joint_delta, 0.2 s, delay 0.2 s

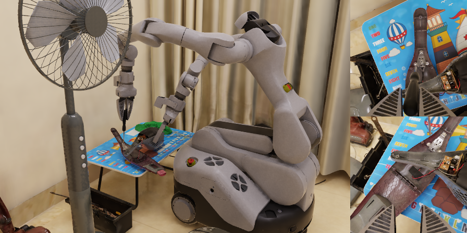R joints 32 -15 -112 -111 134 -4 -56, 405 184 127, 32 35 -88, 48 -86 -17, 39. L joints -59 24 131 -58 -147 72 28, 566 242 224, 2 10 -99, -27 -96 -11, 24. Camera -689 1515 875, 56 -76 -34, -81 -59 0

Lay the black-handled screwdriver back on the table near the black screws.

R548361486390566586547501 L366645508237522394539476
